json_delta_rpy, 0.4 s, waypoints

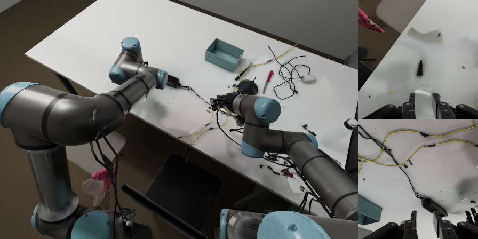R 512 -114 221, 61 35 -71, -50 87 0, 29. L 658 243 70, 0 0 -100, 99 12 0, 29. Camera 0 49 952, 49 -1 -87, 1 -100 2

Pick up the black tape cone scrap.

{"right": {"position": {"x": 0.2, "y": 0.1, "z": -0.2}, "rotation": {"roll": 0.0, "pitch": 0.0, "yaw": -0.1}}, "left": {"position": {"x": -8.4, "y": 30.2, "z": -54.1}, "rotation": {"roll": 0.0, "pitch": -0.2, "yaw": -4.2}, "grip": 0.34}}
